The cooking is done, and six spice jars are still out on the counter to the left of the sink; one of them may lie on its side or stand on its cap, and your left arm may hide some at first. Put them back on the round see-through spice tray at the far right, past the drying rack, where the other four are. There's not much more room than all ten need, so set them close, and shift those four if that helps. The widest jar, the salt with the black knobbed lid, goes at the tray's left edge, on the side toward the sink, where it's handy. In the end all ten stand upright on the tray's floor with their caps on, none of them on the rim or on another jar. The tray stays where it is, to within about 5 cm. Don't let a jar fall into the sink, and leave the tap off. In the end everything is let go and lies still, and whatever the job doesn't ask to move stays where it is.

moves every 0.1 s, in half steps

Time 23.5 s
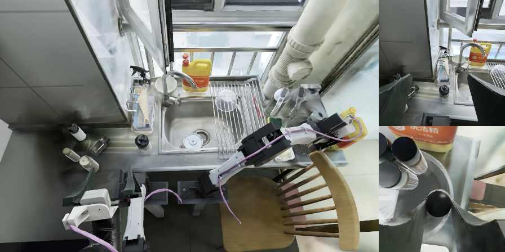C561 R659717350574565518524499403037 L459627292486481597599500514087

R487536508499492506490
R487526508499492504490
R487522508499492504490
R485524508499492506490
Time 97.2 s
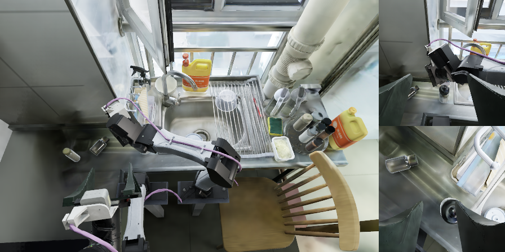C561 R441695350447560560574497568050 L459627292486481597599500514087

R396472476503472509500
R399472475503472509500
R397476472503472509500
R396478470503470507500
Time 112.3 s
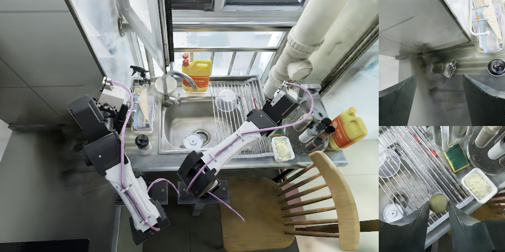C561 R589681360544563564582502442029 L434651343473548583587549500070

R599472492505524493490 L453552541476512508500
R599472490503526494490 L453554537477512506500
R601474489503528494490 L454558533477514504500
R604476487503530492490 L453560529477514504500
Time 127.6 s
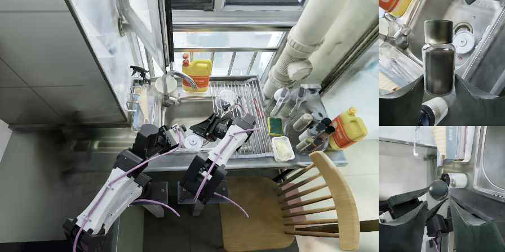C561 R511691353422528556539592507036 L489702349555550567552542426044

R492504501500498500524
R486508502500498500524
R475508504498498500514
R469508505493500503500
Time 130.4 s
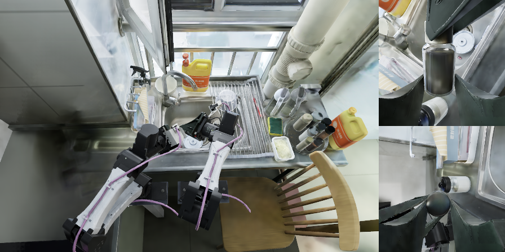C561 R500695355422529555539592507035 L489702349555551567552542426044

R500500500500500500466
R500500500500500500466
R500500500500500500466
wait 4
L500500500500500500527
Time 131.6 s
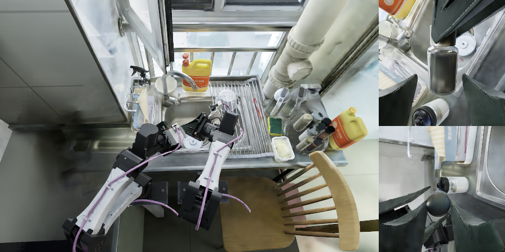C561 R501696355423530556540591507035 L489701349555549568553543426070

R498494498 L496512497
R498494498 L496512497
R511488504 L484506487
R527482511 L471502477
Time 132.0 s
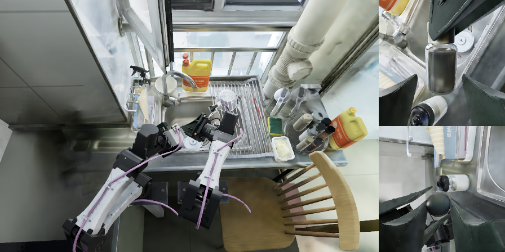C561 R501697354421531554538592502035 L487703347554553566552541425070

R552472527507502493490 L459478469503498496500
R572460541519506483490 L455456466507498493500
R574468543525510472490 L464428474512494490500
R571484538524512466490 L477414482516492487500
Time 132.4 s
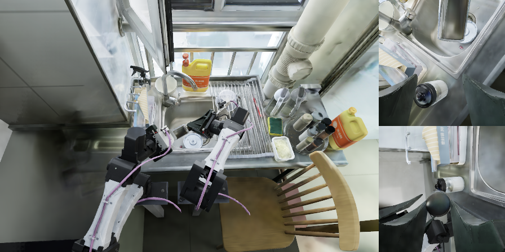C561 R510695359425535557543590500035 L479697343549551570558541429070

R565494533516514466490 L482412487516488487500
R566500529508518467490 L480416486515484484500
R569502526504522466490 L476416484513478482500
R567502523502524466490 L477420482511476482500
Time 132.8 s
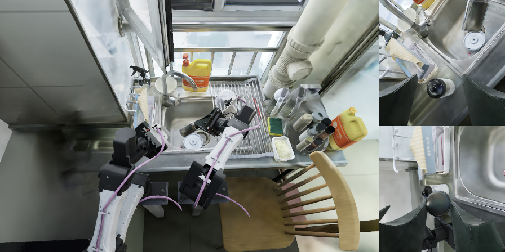C561 R518697362435543563555583499035 L475683341545542578566543438070

R571500524502524466490 L477420478512476480500
R575496523502526464490 L470420475512472480500
R577490523504526464490 L468424474512470480500
R580488520504526464490 L473424469512472480500
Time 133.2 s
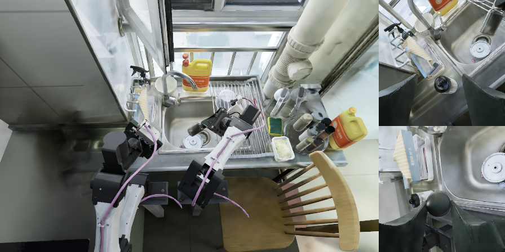C561 R526699364449553568565575491035 L471669337538533586577540451070

R582486518504528464490 L474428463512474478500
R582484516504528464490 L472428461514472478500
R585480512502528464490 L469432456514470478500
R587476511502528464490 L470432452514470478500
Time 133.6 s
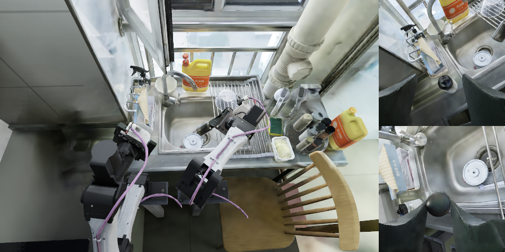C561 R535701365464560571573566481035 L467657330530524592586535463070

R588474509502528464490 L472434451516472478500
R588474505502528464490 L472438447518472477500
R591472501502530462490 L473442441516470474500
R591470501502530462490 L476446439516472476500
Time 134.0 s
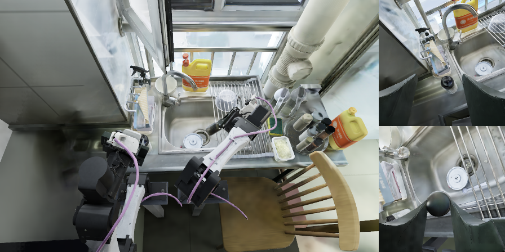C561 R545701365480565573578556471035 L463646322519513597593529478070

R592464495502530462490 L478446437518472475500
R595462492500532464490 L481450434520472475500
R593460491500532464490 L483454434518474475500
R593456487500532462490 L486458429520476475500
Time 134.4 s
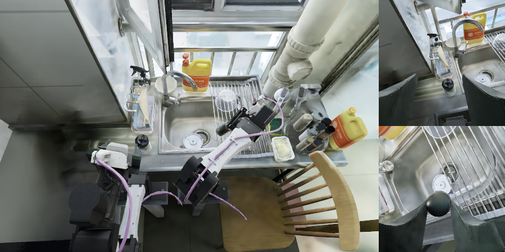C561 R556700364497569573580545460035 L461637311508501600598520492070

R594454483498534461490 L488460425520476475500
R590452481500532464490 L490466429520476477500
R593448477500534464490 L492468426522476475500
R596446472498536461490 L495472422522476475500
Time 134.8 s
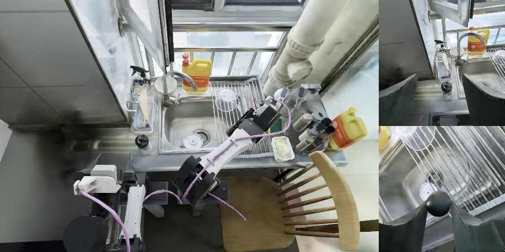C561 R565698361515570570579535449035 L460630300496490599599510505070

R590444471498534463490 L496476426522478475500
R595438463496538461490 L498486451517486483500
R601434456497542459490 L498502477508492489500
R586438462498536463490 L497510493501494492500
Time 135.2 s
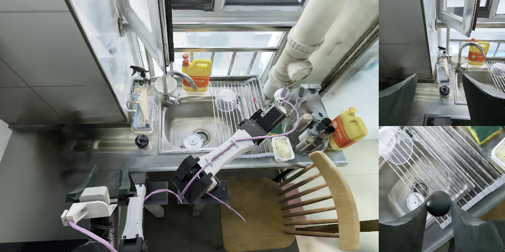C561 R576695357533570564574523437035 L459626293490482598599502511070

R587436456498536465490 L499510496501496494500
R592432451496538463490 L499510496
R587432454496536465490 L501510496
R593434455495534467490 L501510496
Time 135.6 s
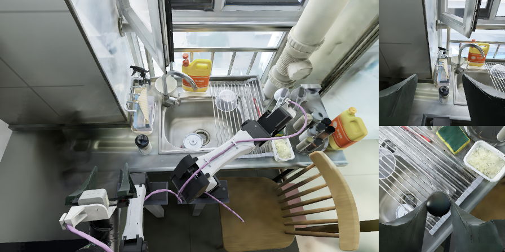C561 R585691352548567557567514427035 L459626292488481597599501512070

R603440456495534469490 L500506498
R607442457495534469490 L500504502
R608452463494530475490 L499504504
R609454466494526477490
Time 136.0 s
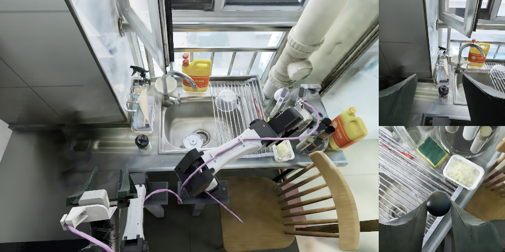C561 R598688349559563550559508420035 L459627292488481597599500513070

R610454472496524477490
R607458478497520479490
R609458482497518481490
R606460485497516483490
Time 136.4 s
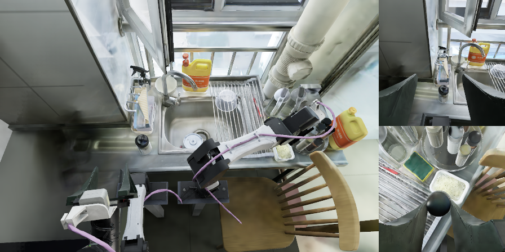C561 R612688348564562545554505416035 L459627292487481597599500513070

R607464490499512484490
R609464492499510484490
R605466493500510486490
R604466497500508486490
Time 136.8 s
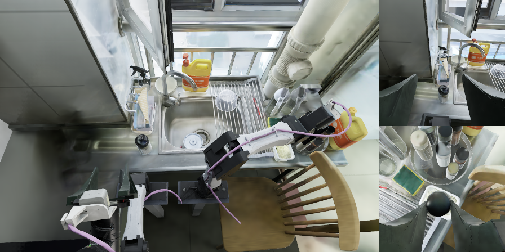C561 R627690349566563542552503415035 L459627292487481597599500513070

R606464500500506486490
R604462499503506484490
R604466497502506486490
R604466497502506486490
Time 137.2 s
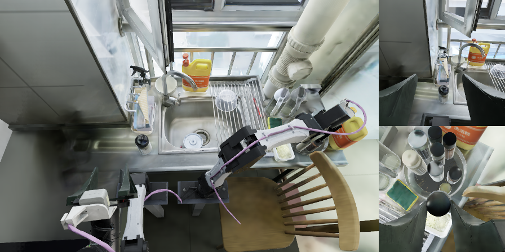C561 R641690352567561542552503415035 L459627292487481597599500513070

R602466497500506486490
R598472496500506490490
R596474496500506490490
R594474494500506490490
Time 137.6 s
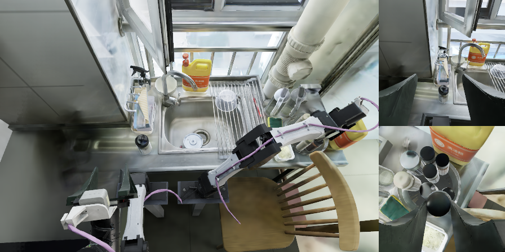C561 R655691355567561542552502415035 L459627292487481597599500513070

R571472488500506490490
R561470486500506490490
R557468485500506490490
R559468486502506488490
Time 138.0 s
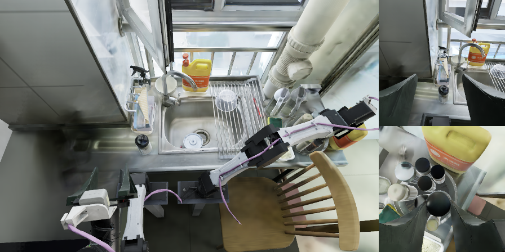C561 R662691356567561543552502415035 L459627292487481597599500513070

R554472483502506490490
R546476481499506492490
R542474481500506490490
R538472482500506490490
